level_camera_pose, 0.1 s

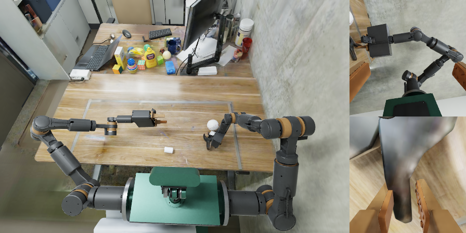R 244 1055 452, 0 100 0, 54 0 84, 17. L -73 834 485, 100 -6 -4, -7 -99 -14, 72. Camera 1099, -1 86 51, 100 2 0
R561764363500600500554500584017 L482709371600494496493401486072

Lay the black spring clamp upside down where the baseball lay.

R561764363500600500554500584008 L481708370600492496492401495072
